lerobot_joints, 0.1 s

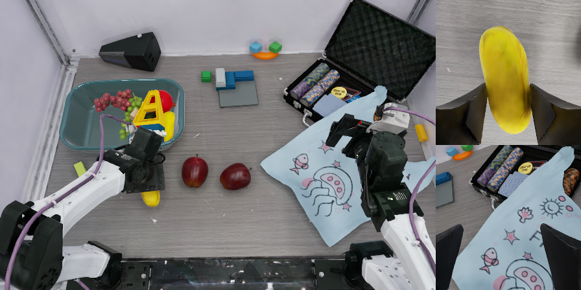R joints 6 41 28 -1 12 17, 302 -295 218, 97 -10 -23, -15 -96 -23, 85. L joints -26 74 40 -35 -13 -29, 231 221 60, 42 5 -90, 11 -99 -1, 46. Camera -172 14 970, 50 2 -87, 0 -100 -2
{"right_j1.pos": 6.5, "right_j2.pos": 40.8, "right_j3.pos": 27.9, "right_j4.pos": -1.2, "right_j5.pos": 11.9, "right_j6.pos": 17.1, "right_grip.pos": 100, "left_j1.pos": -25.5, "left_j2.pos": 74.1, "left_j3.pos": 40.2, "left_j4.pos": -34.9, "left_j5.pos": -13.5, "left_j6.pos": -29.4, "left_grip.pos": 54}

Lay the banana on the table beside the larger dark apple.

{"right_j1.pos": 6.5, "right_j2.pos": 40.8, "right_j3.pos": 27.9, "right_j4.pos": -1.2, "right_j5.pos": 11.9, "right_j6.pos": 17.1, "right_grip.pos": 100, "left_j1.pos": -25.5, "left_j2.pos": 79.1, "left_j3.pos": 36.4, "left_j4.pos": -24.0, "left_j5.pos": -14.6, "left_j6.pos": -30.5, "left_grip.pos": 0}
